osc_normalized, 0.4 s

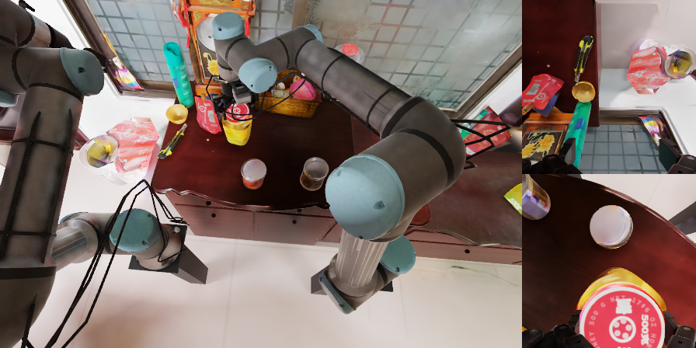R 398 116 246, 0 -1 -100, -42 91 -1, 80. L 368 498 427, 49 0 -87, 0 100 0, 87. Camera -184 7 957, 46 2 -89, 8 -100 2

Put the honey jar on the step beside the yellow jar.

[0.281, -0.817, 0.084, -0.004, -0.001, -0.140, 0.09, 0.000, 0.000, 0.000, 0.000, 0.000, 0.000, -1.00]
